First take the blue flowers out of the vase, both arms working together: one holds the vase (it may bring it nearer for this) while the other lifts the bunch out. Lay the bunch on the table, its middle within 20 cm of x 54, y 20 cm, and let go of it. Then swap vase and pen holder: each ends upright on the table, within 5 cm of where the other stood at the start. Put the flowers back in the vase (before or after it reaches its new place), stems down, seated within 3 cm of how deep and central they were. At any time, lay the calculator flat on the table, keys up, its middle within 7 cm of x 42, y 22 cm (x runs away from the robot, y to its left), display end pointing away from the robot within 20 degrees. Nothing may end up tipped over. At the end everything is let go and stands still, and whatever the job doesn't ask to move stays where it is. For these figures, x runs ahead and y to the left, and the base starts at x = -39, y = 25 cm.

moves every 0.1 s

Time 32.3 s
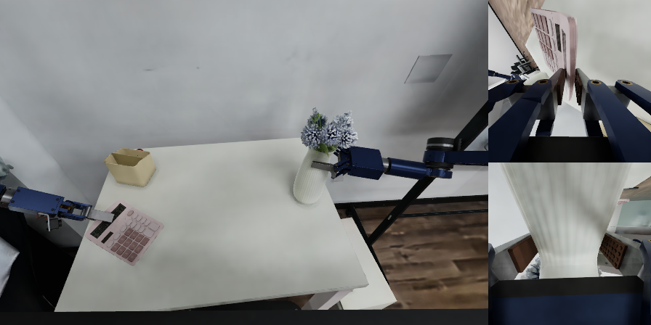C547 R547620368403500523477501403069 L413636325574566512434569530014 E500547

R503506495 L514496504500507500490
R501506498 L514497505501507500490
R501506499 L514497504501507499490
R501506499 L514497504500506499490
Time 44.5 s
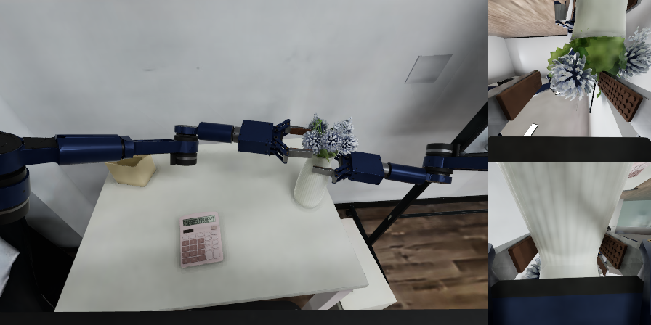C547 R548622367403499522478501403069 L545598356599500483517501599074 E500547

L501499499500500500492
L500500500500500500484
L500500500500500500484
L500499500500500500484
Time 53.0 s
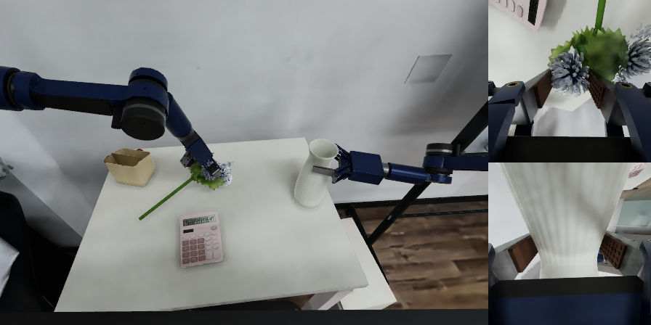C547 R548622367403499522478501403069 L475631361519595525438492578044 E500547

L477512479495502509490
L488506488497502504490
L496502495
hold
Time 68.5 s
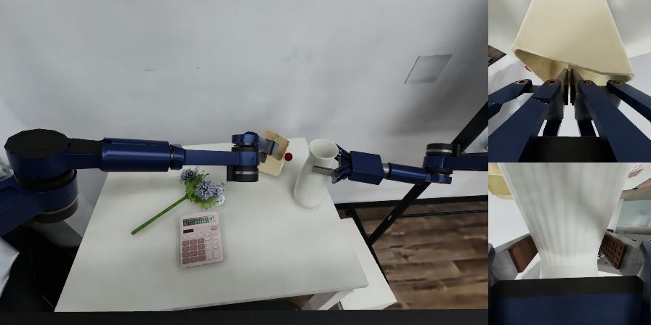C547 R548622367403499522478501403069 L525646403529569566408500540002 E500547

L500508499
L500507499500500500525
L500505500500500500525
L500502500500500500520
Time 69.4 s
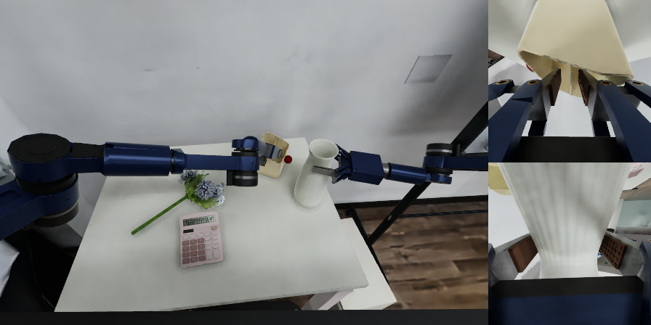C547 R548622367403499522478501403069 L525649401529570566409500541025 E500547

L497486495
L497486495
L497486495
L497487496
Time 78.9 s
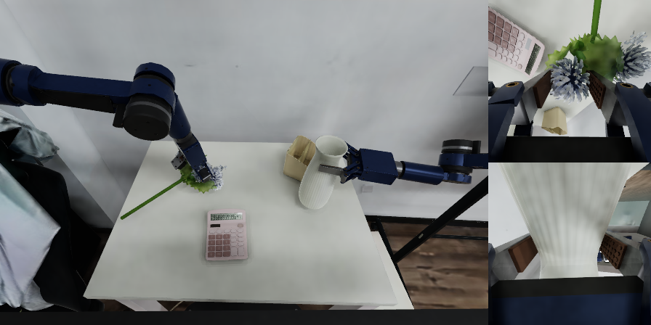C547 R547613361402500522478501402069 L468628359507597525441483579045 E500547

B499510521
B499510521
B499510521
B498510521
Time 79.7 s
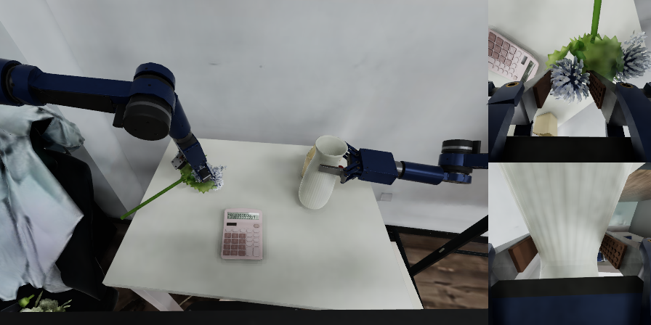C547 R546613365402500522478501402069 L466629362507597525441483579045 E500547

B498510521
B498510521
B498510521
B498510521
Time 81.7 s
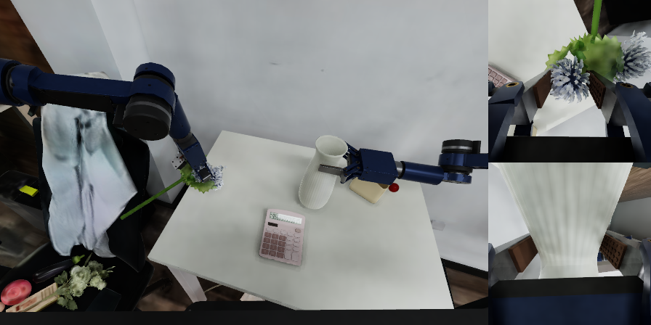C546 R548610364402500522478501402069 L469625362507597525441483579045 E500547

B498510520
B498510520
B498510520
B498511521
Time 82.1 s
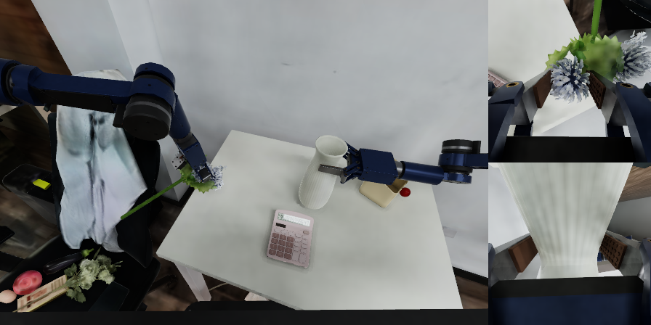C547 R546612361402500522478501402069 L467627358507597525441483579045 E500547

B499508515
B499506510
B499503505
hold
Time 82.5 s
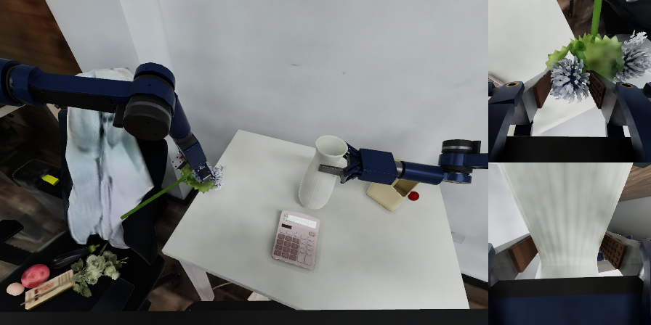C546 R553613366402500521479501402069 L474628362506597525440483578045 E500547

hold
hold
hold
L501498503501500500490
L504493512504498498490
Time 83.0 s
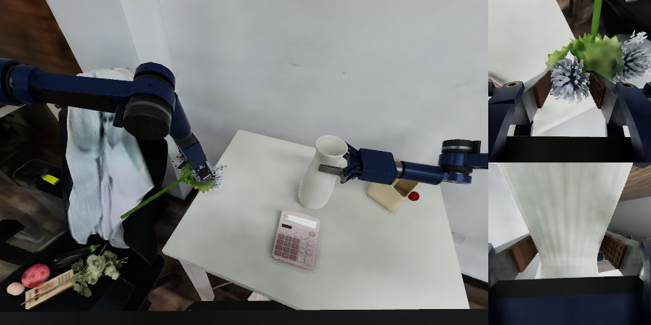C546 R553613366402500521479501402069 L474627363507596527440483578045 E500547

L508487524508495496490
L512480535511494494490
L516472543514492492490
L518464548516491490490
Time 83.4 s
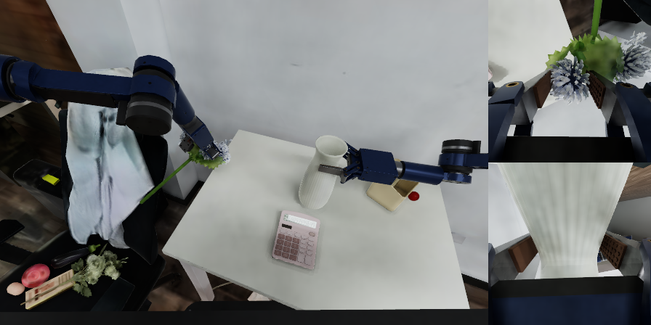C546 R553613366402500521479501402069 L479617379512588545429476566045 E500547

L521456550518492487490
L523447552519492485490
L525440550520493484490
L527435544520495483490
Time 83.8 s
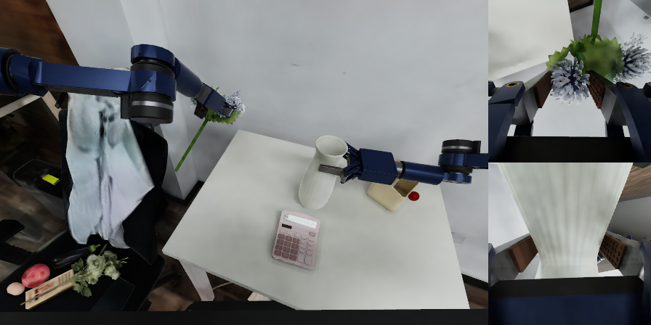C546 R553613366402500521479501402069 L490593402523567571417476550045 E500547

L528428539520497482490
L528425531519498482490
L527427522518500482490
L528427515517502483490
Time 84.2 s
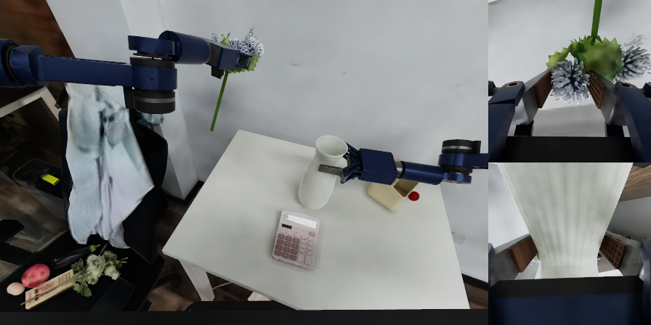C546 R553613366402500521479501402069 L500565413535539585411485543044 E500547

L526432508515504485490
L526436501514505485490
L523444496513505487490
L520454492510506490490
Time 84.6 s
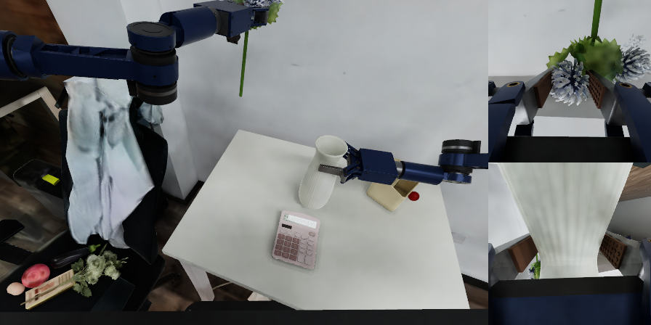C546 R553613366402500521479501402069 L512536414547509588412496548044 E500547

L517462491508506492490
L513469492507505494490
L510479493505504496490
L505488496502502498490
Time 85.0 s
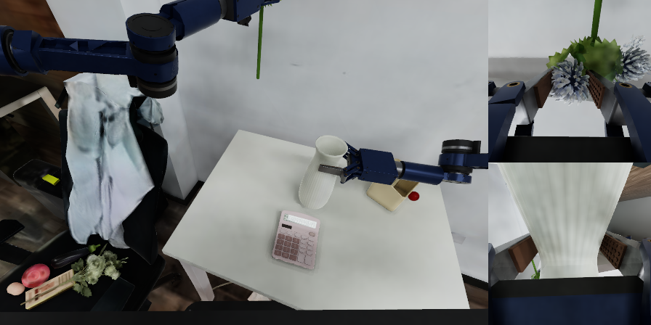C546 R553613366402500521479501402069 L518525411554497584416498554044 E500547

L501495499
L501498499
hold
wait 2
R497501506500501500490
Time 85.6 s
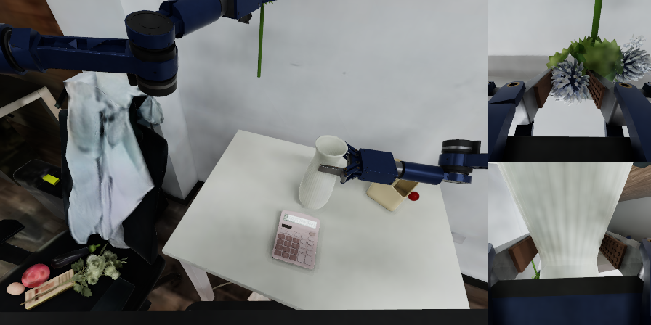C546 R553613366402500521479501402069 L518524411554497584416498554044 E500547

R490505523500503500490
R480508544501506499490
R468508560501508499490
R457506571501509500490
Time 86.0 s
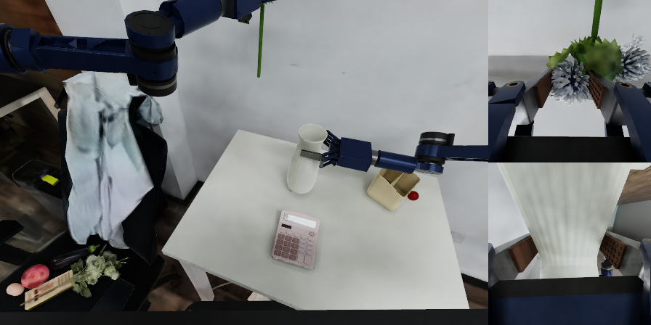C546 R543617387405501531469502405069 L518524411554497584416498554044 E500547

R448503574501509501490
R444499569500509501490
R440495562500509501490
R441490554500509501490
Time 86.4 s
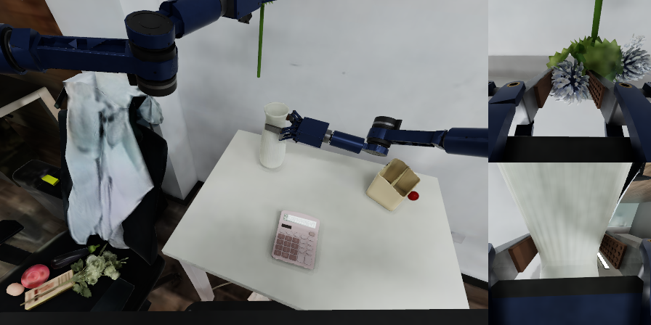C546 R520616417411501546454502411069 L518524411554497584416498554044 E500547

R447490541499507501490
R458490527499505501490
R475494514
R489497505
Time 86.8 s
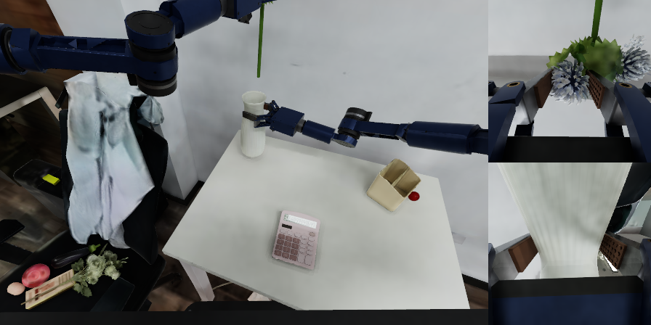C546 R505614426414501551449500414069 L518524411554497584416498554044 E500547

R498499502
hold
hold
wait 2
R500503500 L499505501
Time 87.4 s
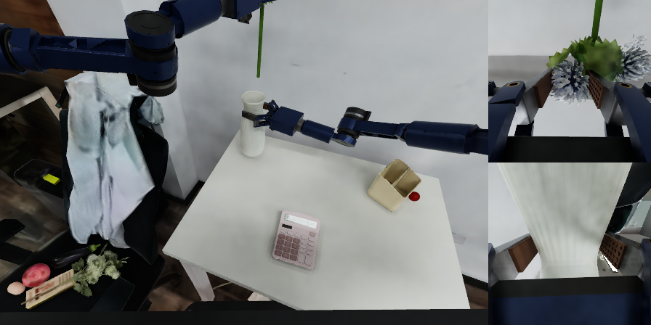C546 R505614427414500551449501414069 L518524411554496584416498554044 E500547

R501507500 L500512501
R500508500 L500515501498500500490
R500508499 L500515500
R500508499 L500514500
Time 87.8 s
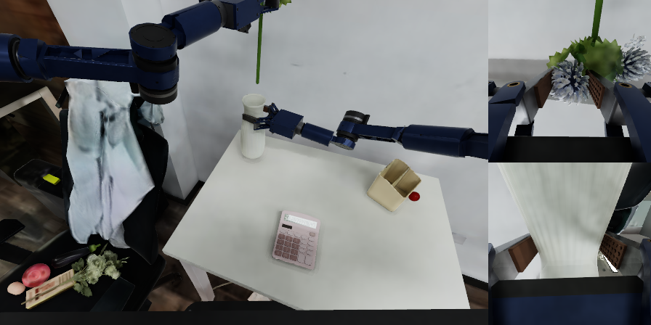C546 R506617427414500551449501414069 L518529412554498584416499554044 E500547

R500508500 L500514500498500500490
R499508500 L500515500
R499508500 L500513500
R500508499 L500513500498500500490
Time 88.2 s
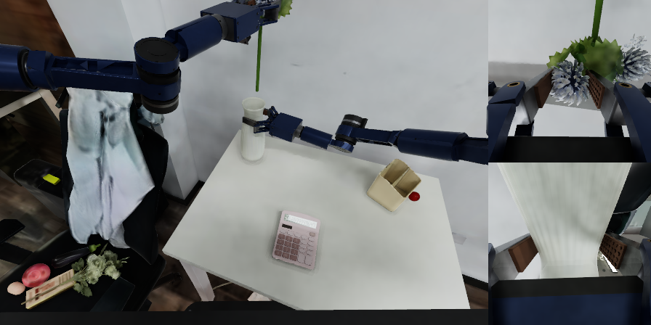C546 R505620427414500551449501414069 L518535412554499584416501554044 E500547

R501507499 L500514500
R503506498 L500514500498500500490
R505504497 L500515500
R506502497 L500513501
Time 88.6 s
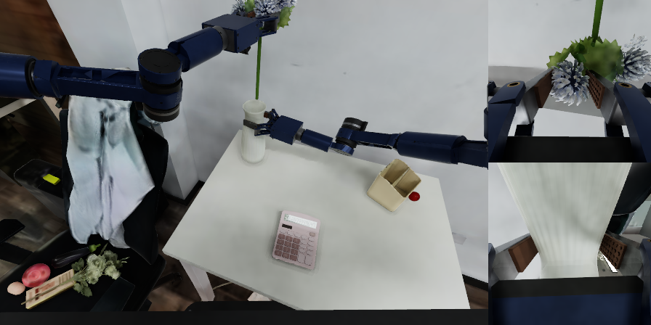C546 R506622426414500551449501414069 L518540412554501584416502554044 E500547

R503501498 L500514501
L500515500499500500490
L500515500
L500514500
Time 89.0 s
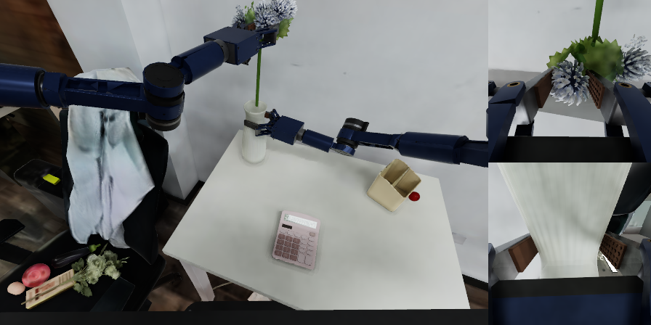C546 R507622426414500551449501414069 L518547411554502584416502554044 E500547

L500514500
L500515500
L500515500
L500513500
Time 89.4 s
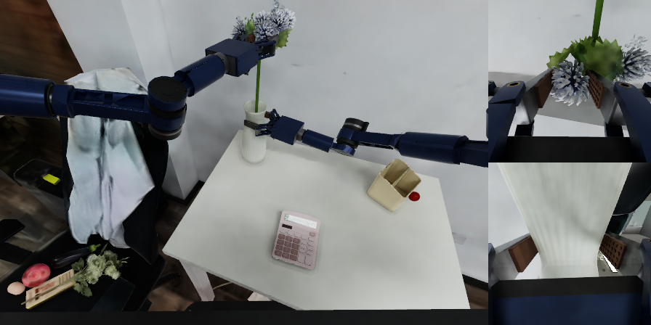C546 R507622426414500551449501414069 L518553411554502584416502554044 E500547

L500513500
L500514500
L500515500
L500515500
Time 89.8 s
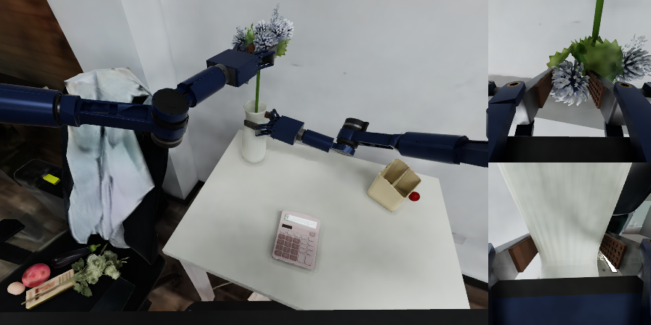C546 R507622426414500551449501414069 L518559411554502584416502554044 E500547

L500515500
L500514500
L500514500
L500514500
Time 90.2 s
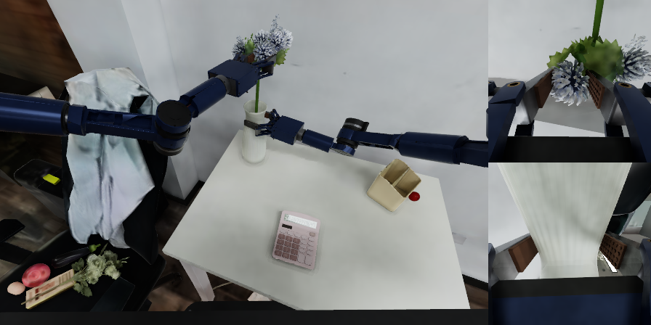C546 R507622426414500551449501414069 L518565411554502584416502554044 E500547

L500514500
L500514500
L500514500
L500514500
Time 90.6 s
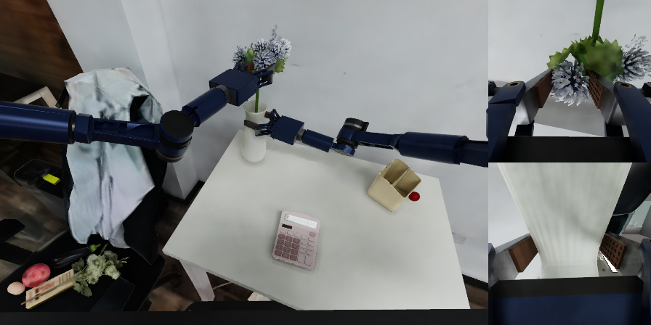C546 R507622426414500551449501414069 L518571411554502584416502554044 E500547

L500514500
L500515499
L499514499
L500513500
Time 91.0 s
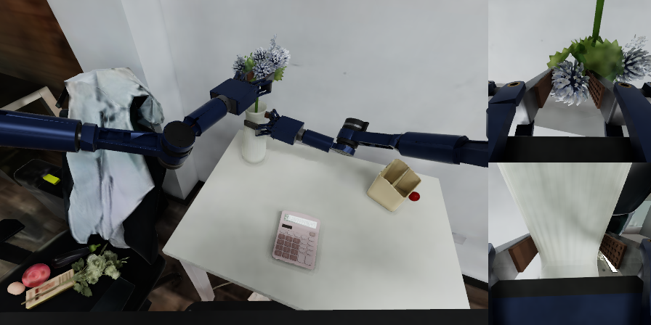C546 R507622426414500551449501414069 L518577411554502584416502554044 E500547

L500513500
L500514500
L500515500
L500515500
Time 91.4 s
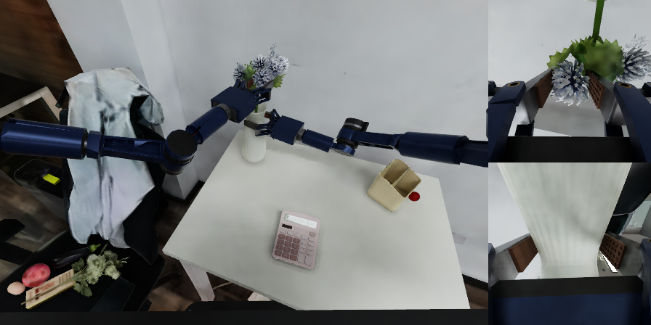C546 R507622426414500551449501414069 L518582411554502584416502554044 E500547

L500515500
L500514500
L500514500
L500513500
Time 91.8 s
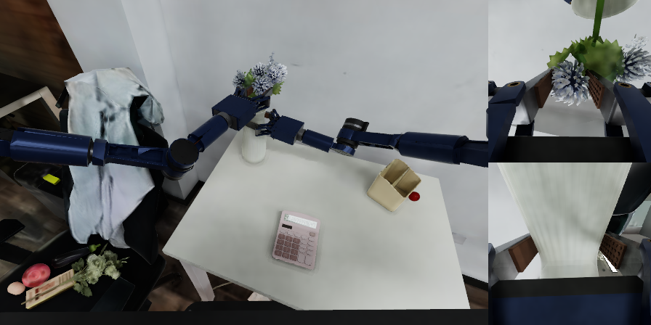C546 R507622426414500551449501414069 L518588412554502584416502554044 E500547

L500514499
L500514499
L500514500
L500514500
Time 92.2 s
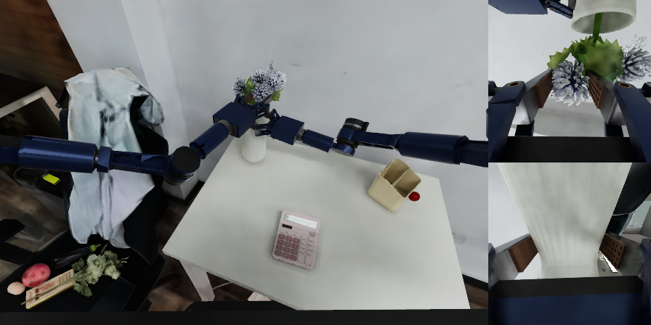C546 R507622426414500551449501414069 L518594412554502584416502554044 E500547

L500515500
L500514500
L500508500499500500533
L500502500499500500533
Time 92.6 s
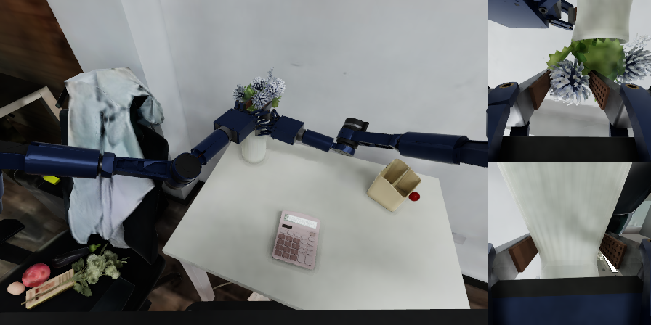C546 R507622426414500551449501414069 L518599412554502584416503554059 E500547

L500500500500500500526
L500500500500500500508
hold
hold
hold
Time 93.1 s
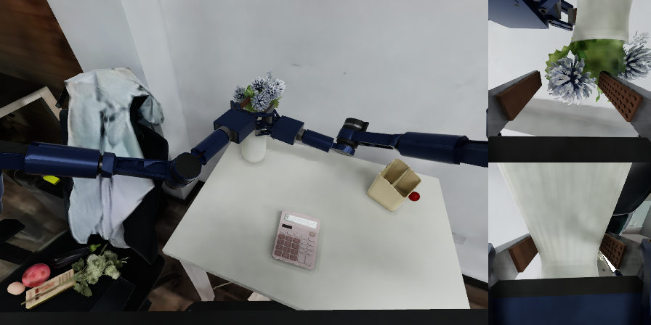C546 R507622426414500551449501414069 L518599412554502584416503554075 E500547

R500500500499500500514 L498499497
R500500500499500500508 L497499495
R500499501500500500506 L495499492
L493500490
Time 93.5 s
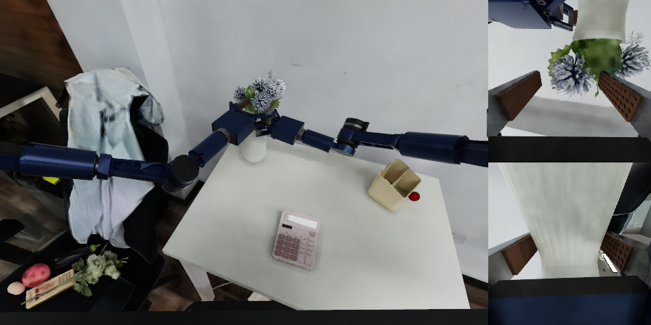C546 R507622426414500551449500414073 L517598409554502584416503554075 E500547

R503500498 L492500489
R507500495 L491499489
R509499495 L492499489
R509500496 L492499489
